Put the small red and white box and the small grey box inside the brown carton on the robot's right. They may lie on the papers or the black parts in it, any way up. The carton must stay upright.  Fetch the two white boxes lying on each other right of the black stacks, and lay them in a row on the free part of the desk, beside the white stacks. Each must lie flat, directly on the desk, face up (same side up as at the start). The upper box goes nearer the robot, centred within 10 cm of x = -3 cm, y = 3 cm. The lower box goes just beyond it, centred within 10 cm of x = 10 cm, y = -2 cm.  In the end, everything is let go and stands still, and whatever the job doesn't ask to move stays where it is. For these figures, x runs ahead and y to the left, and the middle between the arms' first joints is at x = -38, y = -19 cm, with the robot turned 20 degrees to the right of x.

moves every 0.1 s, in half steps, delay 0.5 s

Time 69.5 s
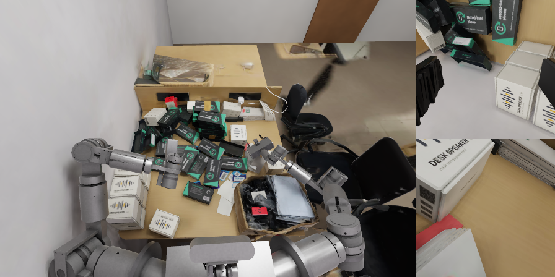C554 R581822476484549586586464536096e660779363 L448741392473582550493551414064e389665355

hold
hold
R503500514502502500500e494498504
R510500541508502502500e485494509
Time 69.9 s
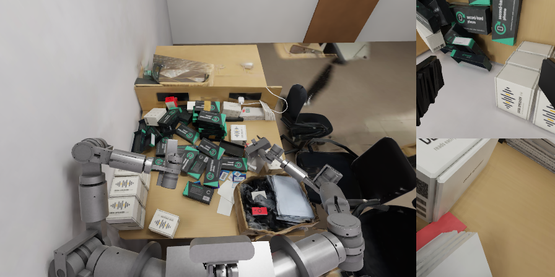C554 R580829480485551585586464537096e655778366 L448741392473582550493551414064e389665355

R510500543508502504500e486494507
R505500518e492498504
hold
hold
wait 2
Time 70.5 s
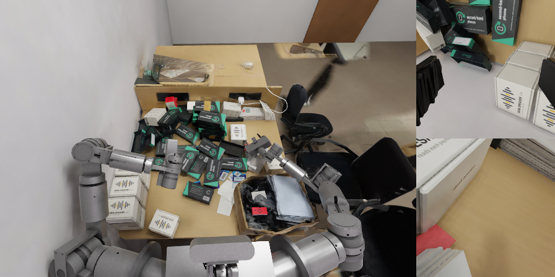C554 R581829486485548587587464535096e653778366 L448741392473582550493551414064e389665355

R500476494e510502497
R501428480502498500500e529504489
R505422476e531502490
R505464488e514500495
R502494498
hold
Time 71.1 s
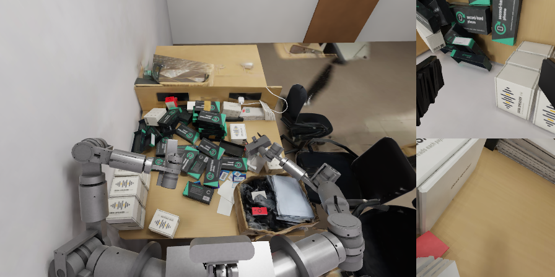C554 R581828487485547587587464534096e653778367 L448741392473582550493551414064e389665355

hold
hold
R496500508e492500502
R487496525e474500509
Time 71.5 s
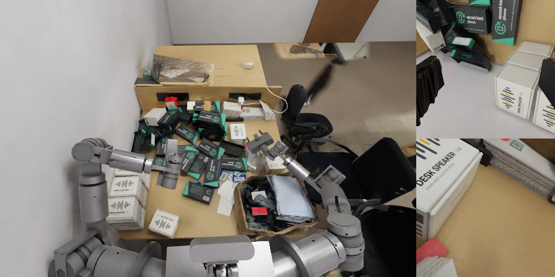C554 R582817483484546587587464535096e656778365 L448741392473582550493551414064e389665355

R472490547502498500500e451500515
R459488562504498500500e431496520
R447490565504498502500e415492524
R435494561502496502500e407486523
R427498550500494500500e403480521
R420502538498492502500e403474517
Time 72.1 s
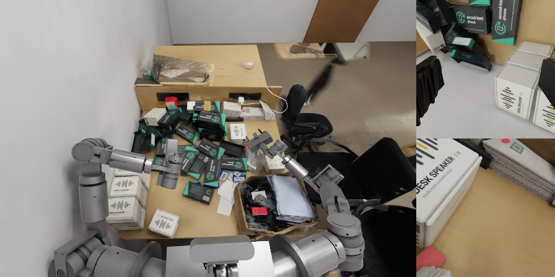C554 R580816488484546587586464535096e652778367 L448741392473582550493551414064e389665355

R421506524498492502500e411472513
R427506512498494500500e423472508
R440506503498494500500e442478505
R462502498e468486502
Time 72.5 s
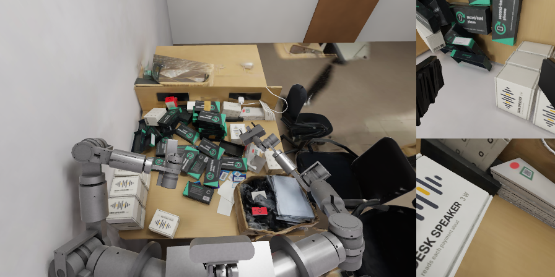C554 R568815501482544588585463536096e634775371 L448741392473582550493551414064e389665355

R488502499e488494501
hold
hold
hold
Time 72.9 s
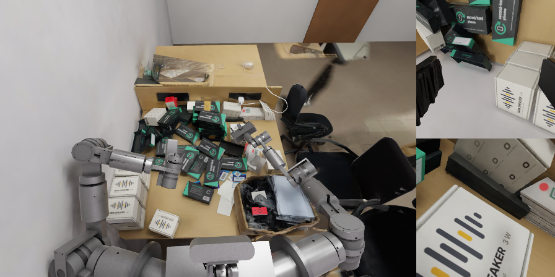C554 R552816506477545586583463542096e617770374 L448741392473582550493551414064e389665355

hold
R500504502e494496502
R500520506502502500500e482486503
R500534508e470474506
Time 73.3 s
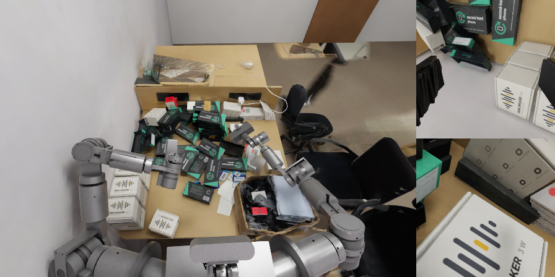C554 R549817506476545586583464543096e613768374 L448741392473582550493551414064e389665355

R498538504e466470506
R498534500e468472504
R498522496e478480503
R498508498e492492502
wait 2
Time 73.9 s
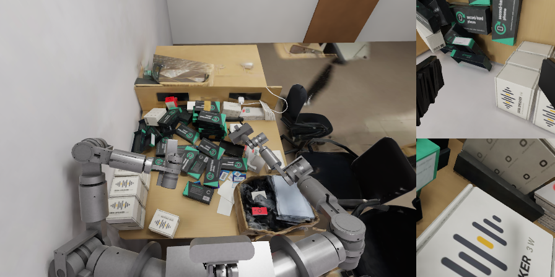C554 R549822507477544587583463541096e609765375 L448741392473582550493551414064e389665355

hold
hold
hold
hold
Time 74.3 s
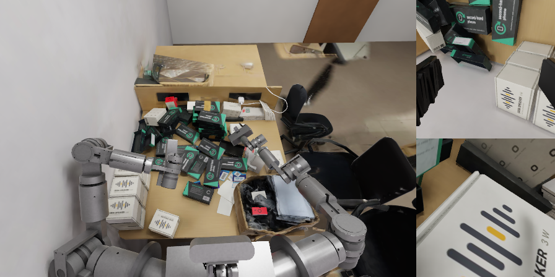C554 R549826507477544586583463541096e605761376 L448741392473582550493551414064e389665355

R541500514500506500500e518508503
R616500538500514500500e548506510
R630502541498516500500e551498513
R565500519498508498500e522498505
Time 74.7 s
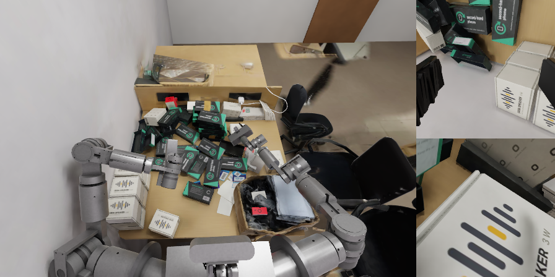C554 R549826507477544586583463541096e605762376 L448741392473582550493551414064e389665355

R512500505
R500500502
hold
Re506508498
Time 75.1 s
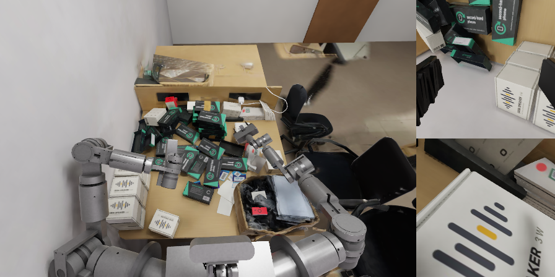C554 R564826512482545588586464536096e610762377 L448741392473582550493551414064e389665355

Re506508498
hold
hold
hold
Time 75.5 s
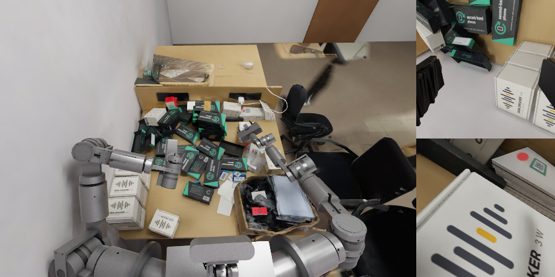C554 R569826514484545588586463534096e612761378 L448741392473582550493551414064e389665355

hold
hold
hold
hold
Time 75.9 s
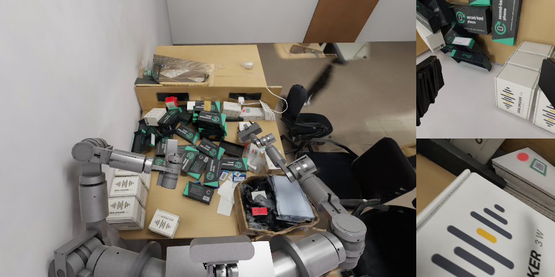C554 R569826514484545588586463534096e612762377 L448741392473582550493551414064e389665355

R514500501e516514497
R548502502500506502500e543534490
R584506502500510500500e565548485
R596504497500510500500e577552480
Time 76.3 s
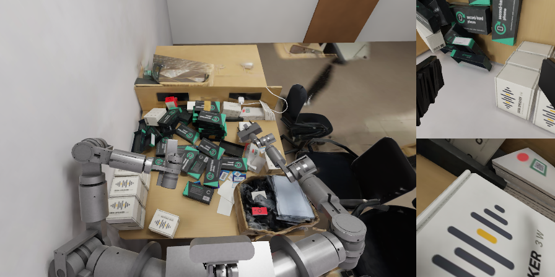C554 R569826514484545588586463534096e613763377 L448741392473582550493551414064e389665355

R587502490500508500500e573544480
R557502489e551526485
R522502495e518510495
R506500500
hold
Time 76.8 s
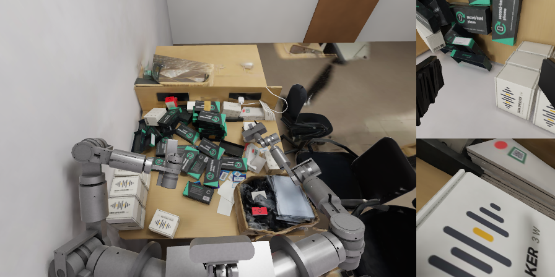C554 R581826514488545588588464530096e622769375 L448741392473582550493551414064e389665355

hold
hold
R528500495498506500500e518506495
R589500485498512500500e565518483
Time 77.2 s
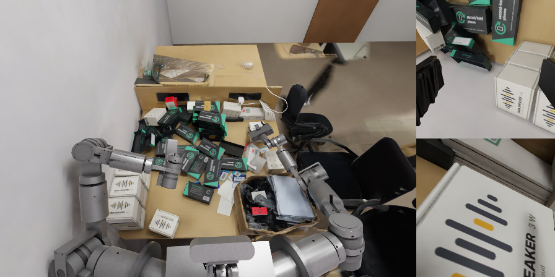C554 R591826512490545589589464528096e632775372 L448741392473582550493551414064e389665355

R623502474500514500500e600522473
R598504473500512498500e581512478
R541502488e535504490
R508500498
hold
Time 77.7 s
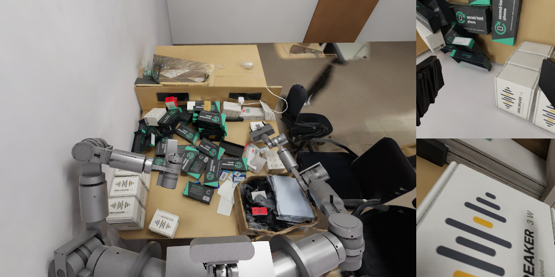C554 R596826511493546589590464525096e635776371 L448741392473582550493551414064e389665355

hold
hold
R540502496500506500500e524500493
R617502486500514500500e567500479
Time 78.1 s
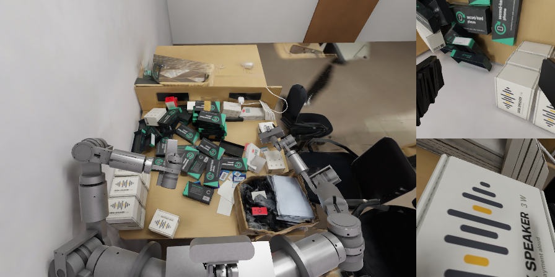C554 R612826508499546589591464519096e648778368 L448741392473582550493551414064e389665355

R627500483500516500500e573500476
R563500491500508500500e533500488
R510498499
R500500500
hold
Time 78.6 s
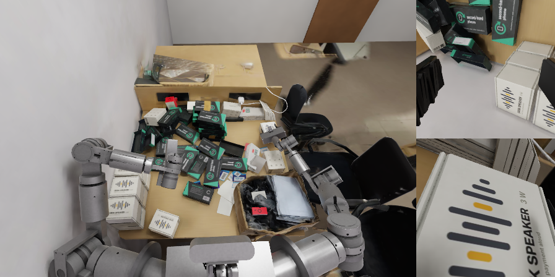C554 R619826507502546589592464516096e652778367 L448741392473582550493551414064e389665355

hold
R498496500e500500500
R492486496496494498500e506500498
R484474493494488498500e512500497
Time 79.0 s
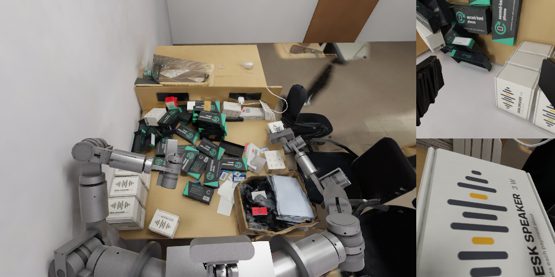C554 R631826505507546589593464511096e660778364 L448741392473582550493551414064e389665355

R482468493494486498500e512500495
R482470491494486498500e512500497
R488478493498492500500e508498498
R496492498e504500500
hold
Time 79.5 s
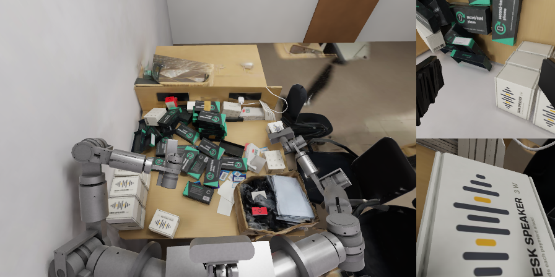C554 R629824504504548588592463516096e660778364 L448741392473582550493551414064e389665355

hold
hold
hold
R508496500502496494500e512494499
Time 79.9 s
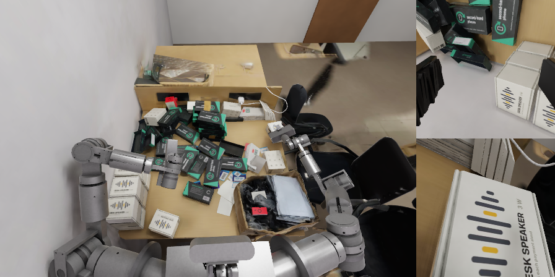C554 R626819503498550586590463524096e663778363 L448741392473582550493551414064e389665355

R526486497509484478500e543486490
R545478488518468459500e577474478
R559482473523460447500e602460465
R566490455523458443500e610446458
R567498441519458443500e607436453
R564504433515462447500e593436453
R553506439512470461500e570446460
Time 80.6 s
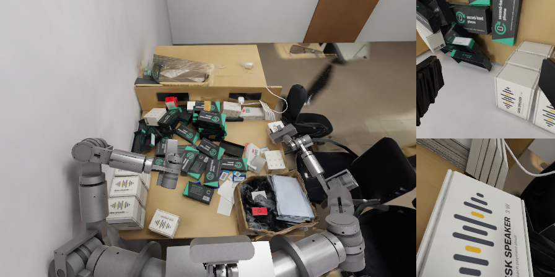C554 R630816502495545589581450530096e670775361 L448741392473582550493551414064e389665355

R534506460507482478500e541464476
R515504485500496492500e515486491
hold
hold
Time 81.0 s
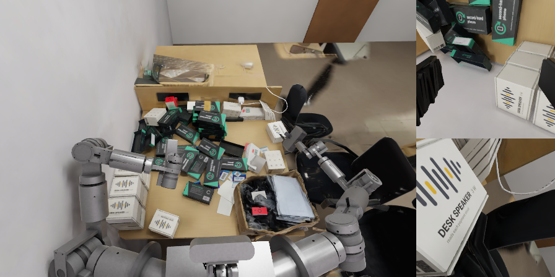C554 R642814492481535592540417539096e691765353 L448741392473582550493551414064e389665355

hold
hold
R500510502502498496500e496506502
R502536508505496486500e484522507
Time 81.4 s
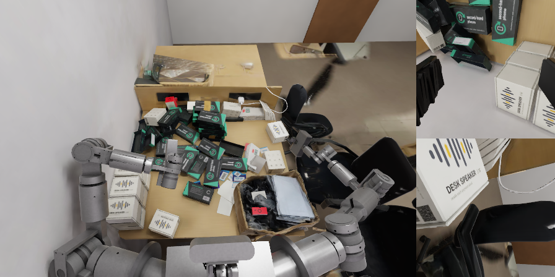C554 R648815485476534591524411540096e700758348 L448741392473582550493551414064e389665355

R503566512505494476500e469538510
R503584510508492470500e461548512
R502588504508492470500e460550508
R500580498503494474500e464538508
R500552496501496484500e478522505
R498520498e492508502
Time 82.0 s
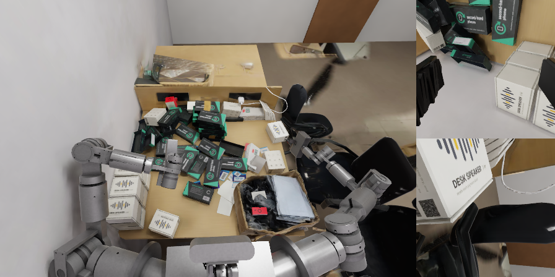C554 R649820486477534591515409538096e697761349 L448741392473582550493551414064e389665355

hold
hold
hold
hold
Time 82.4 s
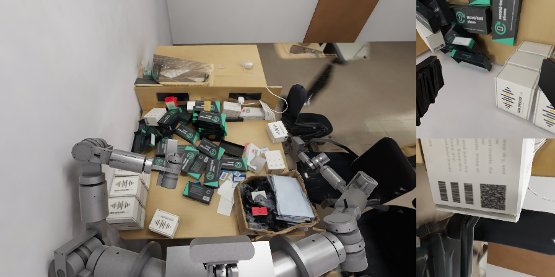C554 R650837487479534592494406534096e690770350 L448741392473582550493551414064e389665355

R499504510
R499506520
R495502520
R495502518
R497504518
R497504518
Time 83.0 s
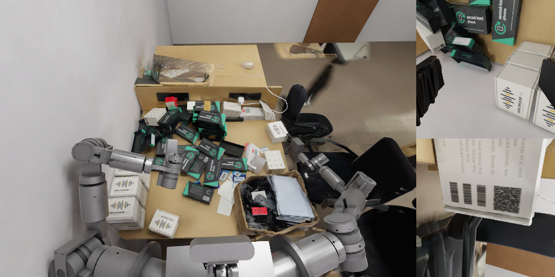C554 R650839487479534592493406534096e688771351 L448741392473582550493551414064e389665355

R497502516
R498500508
R498500506
R497502510
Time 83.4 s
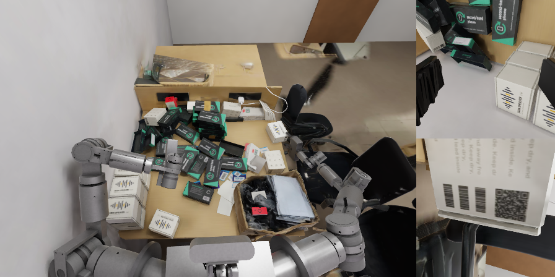C554 R649840491479534592493406534096e684769356 L448741392473582550493551414064e389665355

R497502512
R497502510
R496502508
R496500506
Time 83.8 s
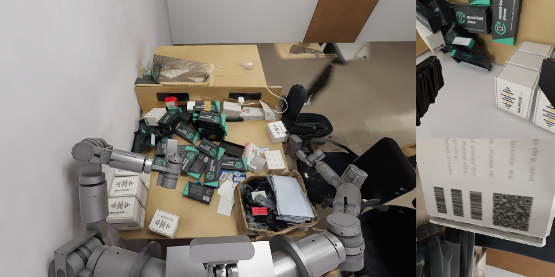C554 R649841494479534592493406534096e681768359 L448741392473582550493551414064e389665355

R498500506
R500502506
R498502506
R498500506
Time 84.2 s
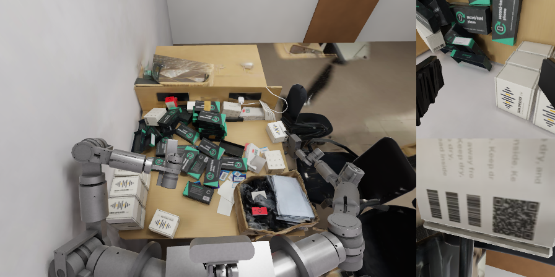C554 R649841496479534592493406534096e678767361 L448741392473582550493551414064e389665355

R498500504
R498500504
R498500504
R498500504
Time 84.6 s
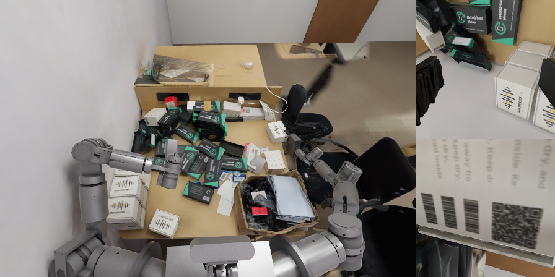C554 R648842497479534592493406534096e676767363 L448741392473582550493551414064e389665355

R500502506
R500502506
R498500504
R498500504
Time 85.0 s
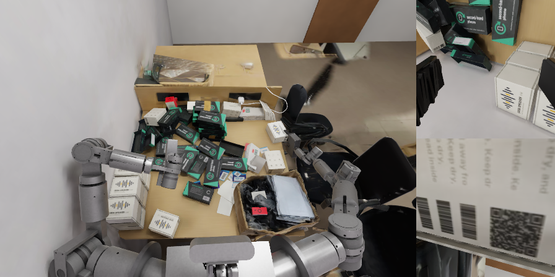C554 R648842498479534592493406534096e675767364 L448741392473582550493551414064e389665355

R498500504
R498500504
hold
R500500502500500500470
